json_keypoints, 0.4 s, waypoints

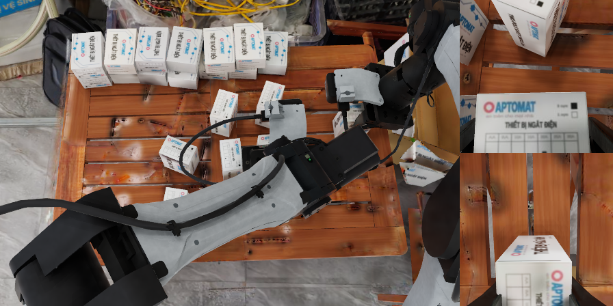R 410 -200 53, -7 34 -94, 99 14 -2, 32. L 329 -66 51, 53 14 -84, 21 -98 -3, 76. Camera 100 -15 703, 32 3 -95, 10 -99 0
{"right": {"points": [418.5, -240.7, 165.4, 384.7, -203.9, 53.3, 435.8, -196.6, 52.1]}, "left": {"points": [265.3, -83.2, 151.7, 339.0, -112.7, 49.8, 318.6, -19.2, 52.9]}}

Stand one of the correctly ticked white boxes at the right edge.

{"right": {"points": [417.6, -238.9, 154.0, 375.9, -201.2, 43.0, 440.7, -192.5, 40.9]}, "left": {"points": [269.9, -79.9, 143.5, 338.6, -87.9, 41.8, 327.2, -35.3, 44.2]}}
